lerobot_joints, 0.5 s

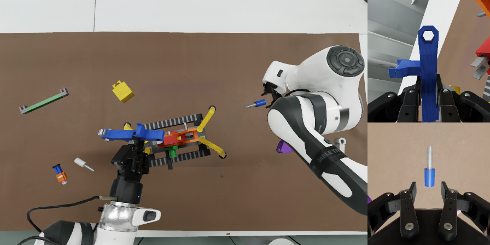R joints 4 20 5 -108 -2 129 -95, 623 -313 66, 0 0 -100, 96 27 0, 46. L joints 35 -49 -82 -161 -14 209 25, 479 121 234, 95 -13 -29, -31 -34 -89, 21. Camera 462 0 748, 11 0 -99, 0 -100 0
{"right_j1.pos": 3.5, "right_j2.pos": 19.8, "right_j3.pos": 4.6, "right_j4.pos": -107.9, "right_j5.pos": -2.3, "right_j6.pos": 129.5, "right_j7.pos": -94.8, "right_grip.pos": 53, "left_j1.pos": 34.8, "left_j2.pos": -49.5, "left_j3.pos": -81.7, "left_j4.pos": -160.5, "left_j5.pos": -14.0, "left_j6.pos": 209.0, "left_j7.pos": 24.7, "left_grip.pos": 24}

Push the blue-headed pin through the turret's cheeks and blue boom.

{"right_j1.pos": 3.5, "right_j2.pos": 19.8, "right_j3.pos": 4.6, "right_j4.pos": -107.9, "right_j5.pos": -2.3, "right_j6.pos": 129.5, "right_j7.pos": -94.8, "right_grip.pos": 52, "left_j1.pos": 40.1, "left_j2.pos": -69.3, "left_j3.pos": -90.5, "left_j4.pos": -156.2, "left_j5.pos": -15.6, "left_j6.pos": 210.5, "left_j7.pos": 28.3, "left_grip.pos": 0}
